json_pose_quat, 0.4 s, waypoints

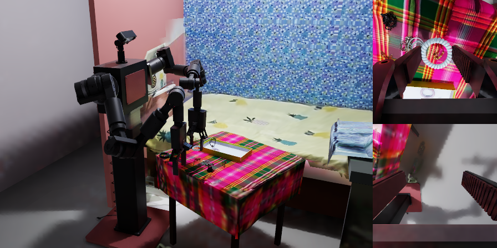R 451 -434 137, 2 0 -100, -1 -100 0, 86. L 412 -71 93, 0 -1 -100, -99 16 0, 51. Camera 930 -1681 847, -32 88 -34, 94 34 0
{"right": {"position": [0.451, -0.434, 0.137], "rotation": [0.001, -1.000, 0.004, -0.010], "gripper": 0.086}, "left": {"position": [0.412, -0.071, 0.093], "rotation": [0.003, 0.649, -0.761, 0.002], "gripper": 0.051}}

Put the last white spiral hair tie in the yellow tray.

{"right": {"position": [0.451, -0.433, 0.137], "rotation": [0.001, -1.000, 0.003, -0.010]}, "left": {"position": [0.489, 0.041, 0.071], "rotation": [0.009, 0.626, -0.779, -0.002], "gripper": 0.046}}
